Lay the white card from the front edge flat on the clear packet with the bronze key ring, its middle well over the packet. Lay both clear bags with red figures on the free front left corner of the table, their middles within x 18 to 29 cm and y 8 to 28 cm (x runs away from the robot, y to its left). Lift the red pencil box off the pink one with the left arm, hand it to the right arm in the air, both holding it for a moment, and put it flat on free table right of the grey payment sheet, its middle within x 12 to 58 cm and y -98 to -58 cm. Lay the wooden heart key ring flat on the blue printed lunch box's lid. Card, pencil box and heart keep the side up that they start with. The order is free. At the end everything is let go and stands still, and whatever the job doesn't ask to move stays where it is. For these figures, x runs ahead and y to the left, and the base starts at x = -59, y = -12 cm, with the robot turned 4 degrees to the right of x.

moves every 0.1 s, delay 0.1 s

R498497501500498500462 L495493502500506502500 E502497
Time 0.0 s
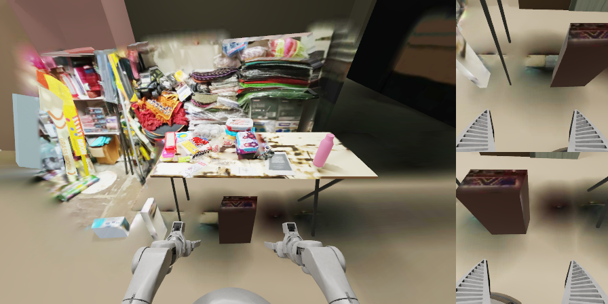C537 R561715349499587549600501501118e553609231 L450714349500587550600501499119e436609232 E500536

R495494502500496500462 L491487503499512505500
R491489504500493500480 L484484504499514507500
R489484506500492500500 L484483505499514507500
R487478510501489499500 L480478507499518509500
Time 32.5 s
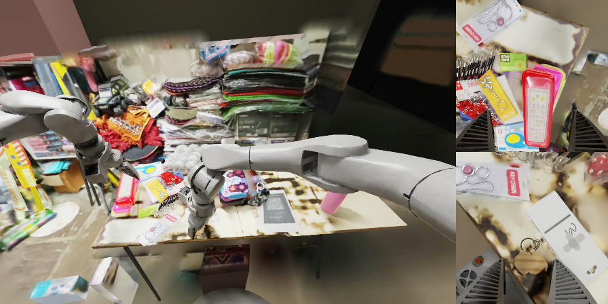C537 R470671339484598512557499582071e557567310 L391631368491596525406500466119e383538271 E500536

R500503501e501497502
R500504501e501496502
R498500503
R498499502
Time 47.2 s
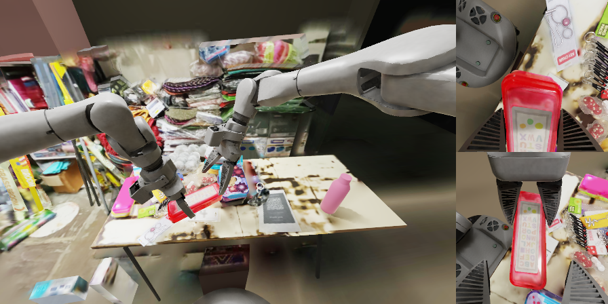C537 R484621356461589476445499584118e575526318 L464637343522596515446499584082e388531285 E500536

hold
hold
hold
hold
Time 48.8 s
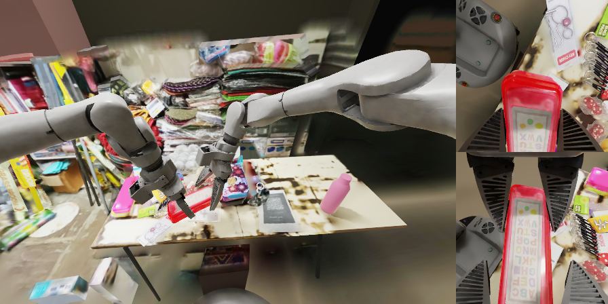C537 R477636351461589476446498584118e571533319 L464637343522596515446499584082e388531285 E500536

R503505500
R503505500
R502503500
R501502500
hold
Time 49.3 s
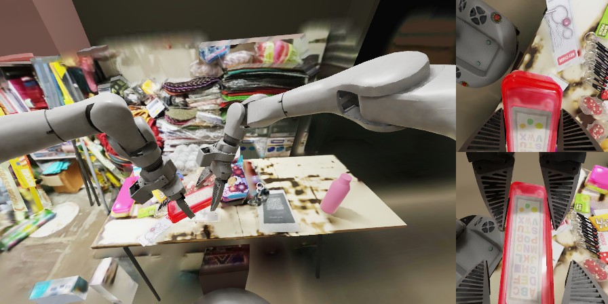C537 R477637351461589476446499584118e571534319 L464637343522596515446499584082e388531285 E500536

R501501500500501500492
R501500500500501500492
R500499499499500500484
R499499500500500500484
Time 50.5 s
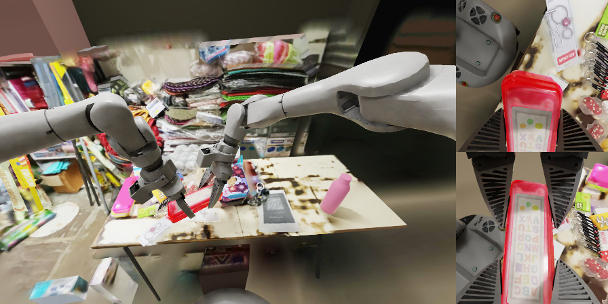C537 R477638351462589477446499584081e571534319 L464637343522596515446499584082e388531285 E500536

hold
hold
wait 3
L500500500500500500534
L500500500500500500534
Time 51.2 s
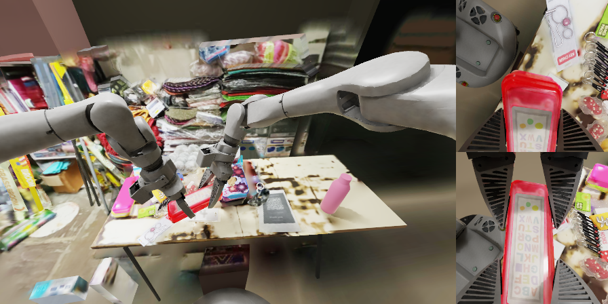C537 R478637351462589477446499584081e571534319 L464637343522596515446499584093e388531285 E500536

L500500500500500500521
hold
hold
hold
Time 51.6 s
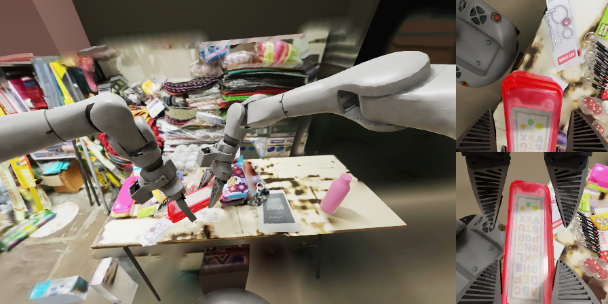C537 R477637351462589477446499584081e571534319 L464637342523596515446500584113e388530285 E500536

hold
L499498500
L499496499
L498492499
L497489499e499484497
L496486499e498480496
L498477507
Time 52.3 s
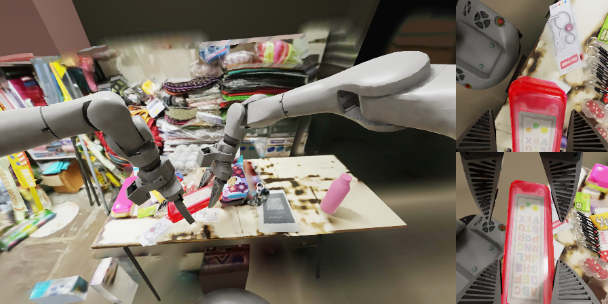C537 R477637351462589477446499584081e572533319 L463633341522596514446500584113e388526283 E500536

R506500503500504500490 L497477504
R513500507500508500490 L494478500500499500500
R527500515500515500490 L488483505500495500500
R536499519500520500490 L483486514501491500500
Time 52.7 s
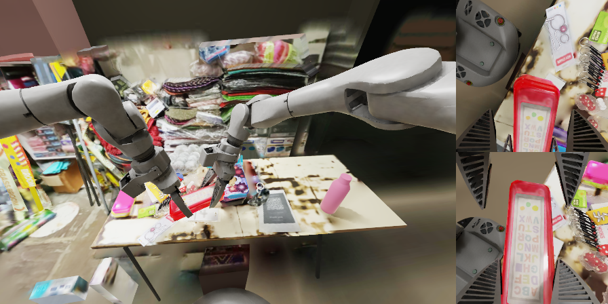C537 R482637353458589481456499590081e578531317 L461626342523596515444500583113e387522282 E500536

R545498523500524499490 L480494517500489501500
R548497525500525499490 L480498519500489501500e502489501
R549497526501526499490 L482500520500489500500e502489502
R549497525501526500490e541501480 L485495526502489499500
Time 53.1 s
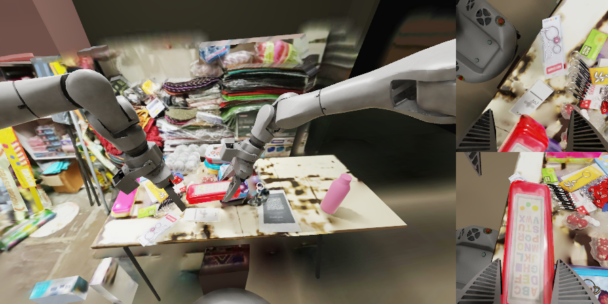C537 R499637362455589496490499599081e593528312 L453626347519597517432501573113e387519282 E500536

R550497524500526500490e538506479 L486498525501488500500
R550500523499527500490 L488503521500488500500
R549502521499527499490 L491505521500489500500
R548499522500526499490 L493506520500489500500e508493511
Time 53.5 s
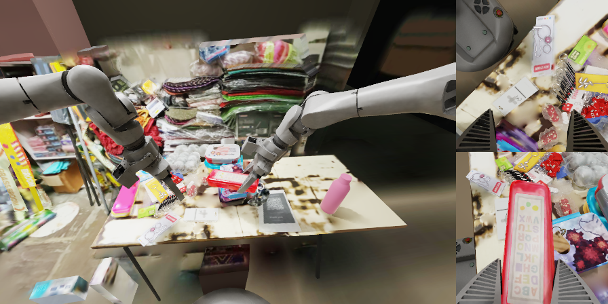C537 R518636372456589513528500596081e607529305 L447627355516597520421500561113e389517284 E500536

R548499524501526499490 L497508520500489500500e509492513
R549500524501526499490e520514482 L499503526502489500500
R549502522500525500490e517516484 L502507523501489500500
R551512516498526500490 L504512520500489500500
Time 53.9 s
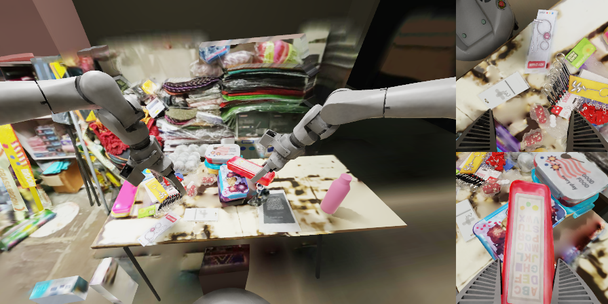C537 R538635384465589531565499576081e615532298 L447632363512597521411500546113e393517290 E500536

R550511519499526499490 L506515520500489500500
R549510521499526499490 L507516519500489500500
R548512520499526499490 L508516518500489500500
R548513521500526499490e503518495 L508517518500488501500e518504519
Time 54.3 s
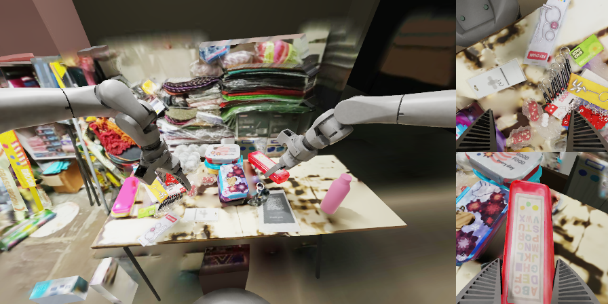C537 R555638392478589539586499551081e617536295 L449637370508597523406500534113e398518296 E500536

R547514521500525500490e501520496 L508517518499488501500e519505519
R548521517499526500490 L509514522500489500500
R547519519499526499490 L509516519500489500500
R545516521500525499490 L508517517500489500500
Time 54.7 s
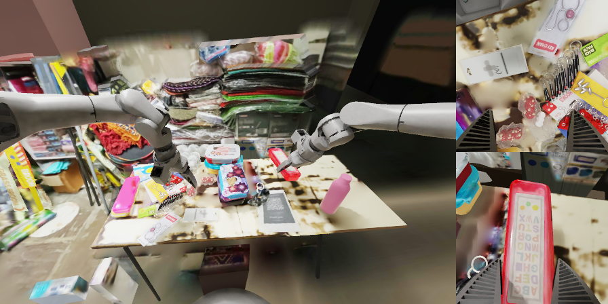C537 R574643401494589545599499515081e617542294 L452643377504597523402500518113e404521303 E500536

R545521521500525500490 L507516516500490500500
R544526520500525500490 L506515514499491500500
R530541512499517499490 L506513512499492500500
R515554506499509499490e481535507 L505512511500493501500
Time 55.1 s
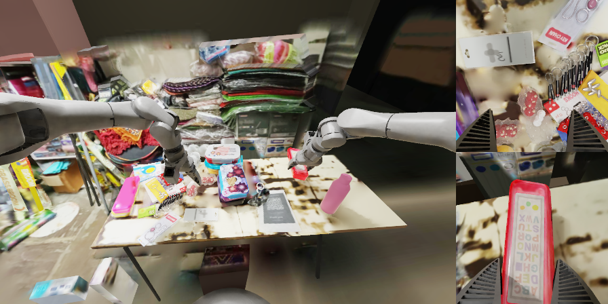C537 R591654411509589545598500481081e612550297 L454649384501597523400500504113e411525308 E500536

R504551499499503500490e484533503 L504510508500495501500
R503545493 L503507506500496500500
R501527496 L502506506500496500500
R500517499 L502505506500496500500
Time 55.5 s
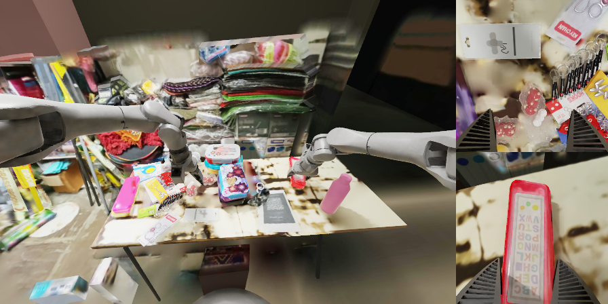C537 R592667410509589544598500479081e608557299 L455652386499597523400499499113e414526310 E500536

R501510499 L501503503
R502505499 L500501502
R502502499
R502502499
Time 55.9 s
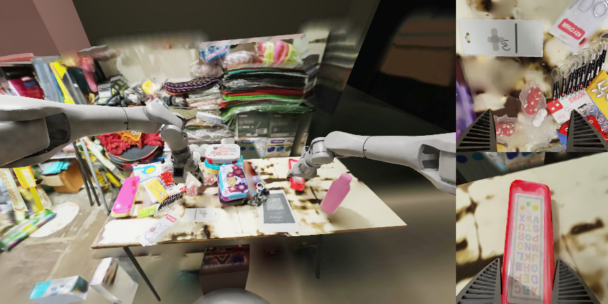C537 R591669410509589544598500479081e607558299 L456652386499597522400499497113e415527311 E500536

R502502499
R502502499
R502502499
R501502499
hold
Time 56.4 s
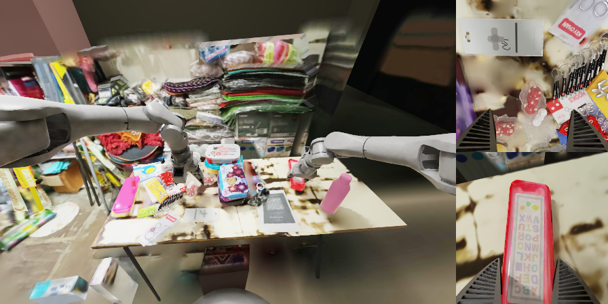C537 R592669410510589544598499480081e607559299 L456652387499597523400499497113e415527311 E500536

hold
hold
hold
R500500500500500500532 L500501500500500500460
R500500500500500500532 L500501500500500500460
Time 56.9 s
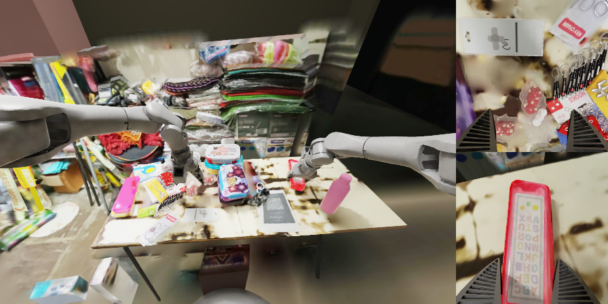C537 R592669410510589544598499480099e607559299 L456653387499597522400500497082e415527311 E500536

R500500500500500500521 L500500500500500500472
hold
hold
hold
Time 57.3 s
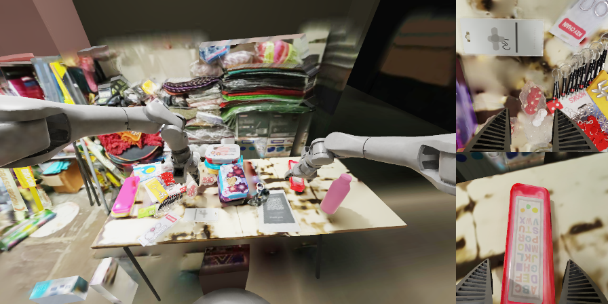C537 R592669410510589544598499480110e607558299 L456653387499597522400500497066e415528311 E500536

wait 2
R500491500 L500507500500498500500
R500482500 L500515499500497500500
R499463499 L500526498499496500500
R497450497 L499533500499495500500
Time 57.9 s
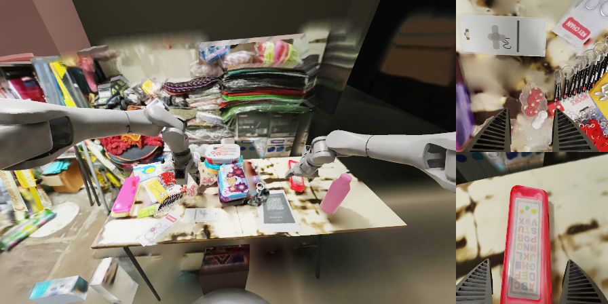C537 R592661408510589544598498480110e611554297 L456659387498597522400500491066e417531312 E500536

R496446492 L499531502
R496449486 L499526502
R497461487e515489487 L499521502
R498472492e510493491 L499518502
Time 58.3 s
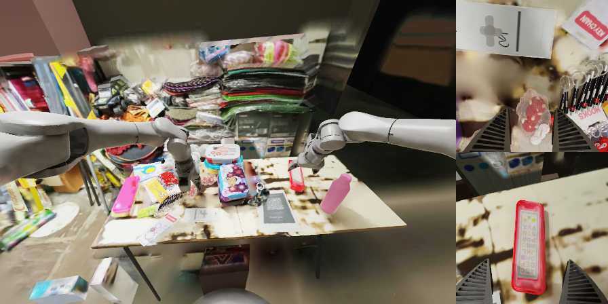C537 R591644404510589545598499480110e617548293 L456668388498598522401500489066e421536313 E500536

R499491492 L499511500
R498496497 L499505499
R498497500 L499502499
R499498500 L499502499
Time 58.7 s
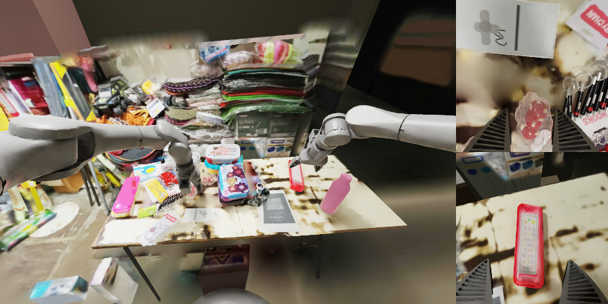C537 R591642403510589545598499480110e618547292 L456670388498598522401500489066e422537314 E500536

R499498500 L499502499
R498498500 L498502499
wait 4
L500500499500500500495
L500500500500500500495
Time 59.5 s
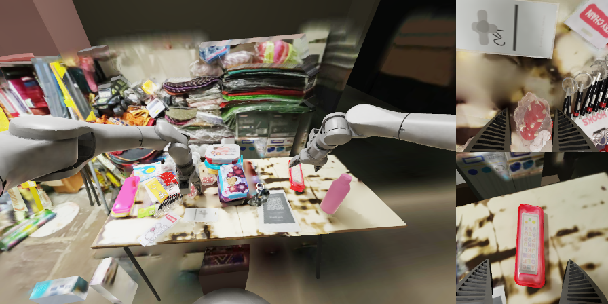C537 R590642403510589544598499480110e618547292 L456670388498598522401500490063e422537314 E500536

L500500500500500500492
L500500500500500500492
L500500500500500500492
L500500500500500500492
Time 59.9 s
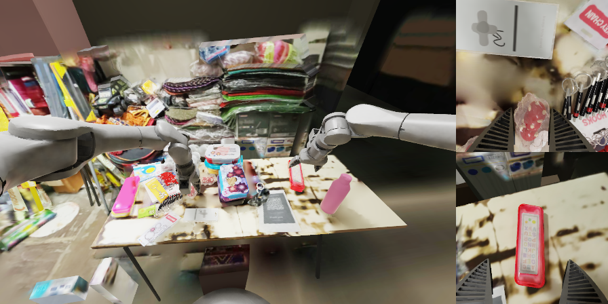C537 R590642403510589544598499480110e618547292 L456670388498598522401500490051e422537314 E500536

L500500500500500500492
L500500500500500500492
L500500500500500500492
L500500500500500500492
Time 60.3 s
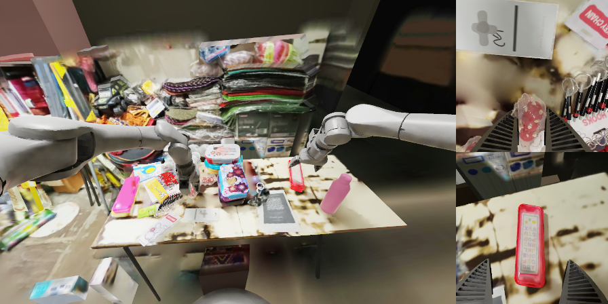C537 R590642403510589544598499480110e618547292 L456670388498598522401500490039e422537314 E500536

L500500500500500500492
L500500500500500500495
L500500501500500500495
L500491498500500500506
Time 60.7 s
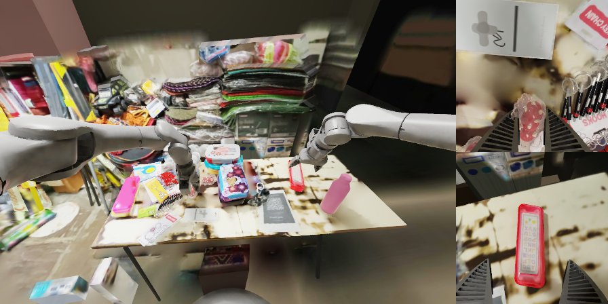C537 R590642403510589544598499480110e618547292 L456670388498598522401500490039e421536313 E500536

L500483496
L499471490
L497463484
L495469487
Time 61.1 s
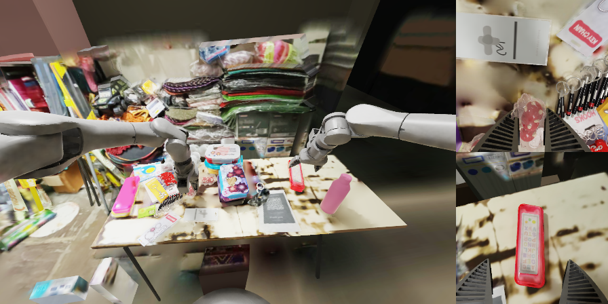C537 R590642403510589544598499480110e618547292 L454660382497598521400499491039e415532310 E500536

L495477491
L498488496
L501494501
L502497502
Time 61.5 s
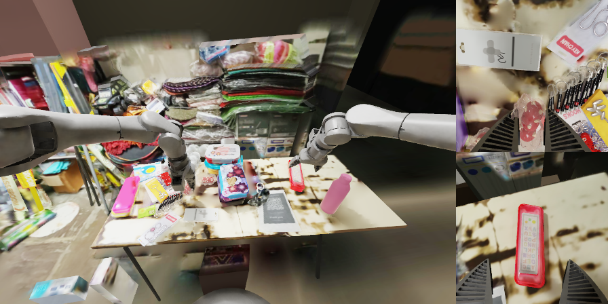C537 R590642403510589544598499480110e618547292 L453656380497598522400499490039e410529308 E500536

L502498501
L502498501
L501498501
L501498501
hold
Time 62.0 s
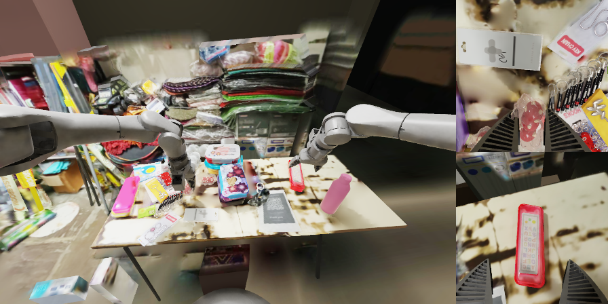C537 R590642403510589544598499480110e618547292 L454656380497598522401500490039e409529307 E500536

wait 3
L491500495500498500500
L482501490500497500500
L470501483499495500500
L461501479499493500500
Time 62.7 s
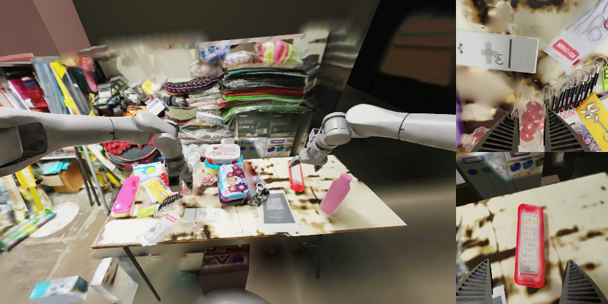C537 R590642403510589544598499480110e618547292 L446655375497598521401500485039e403528302 E500536

L452501474498491500500
L447501470498490500500
L446501469498490500500
L445501469498490499500
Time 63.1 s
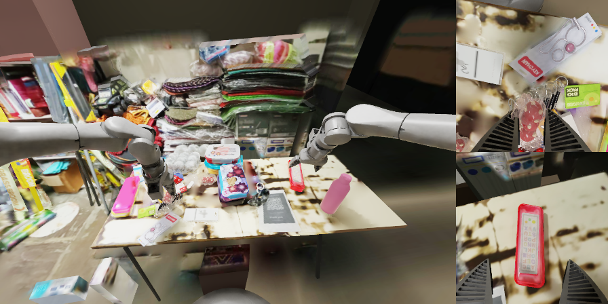C537 R590642403510589544598499480110e618547292 L426656364495598518404500472039e392527289 E500536

L444501469498490499500
L445501468498490500500
L446501468499490500500
L446501467499490500500
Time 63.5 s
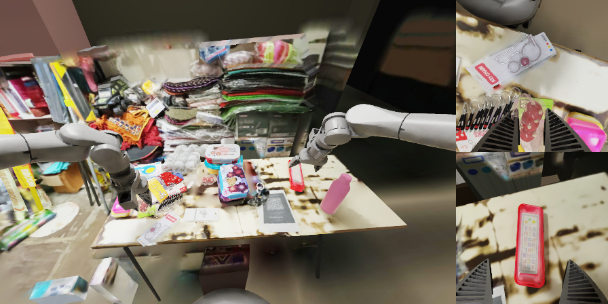C537 R590642403510589544598499480110e618547292 L407656353494599515409500459039e384526277 E500536

L445502466498490500500
L446502467498491500500
L454514473498492500500
L459512493502493500500
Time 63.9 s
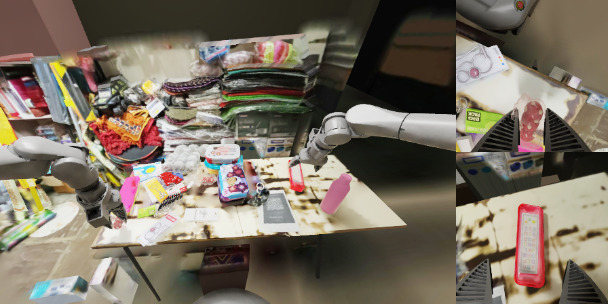C537 R590642403510589544598499480110e618547292 L389662336493599508414498449039e381525268 E500536

L471514508504496500500
L488520507
L497519501
L497515496
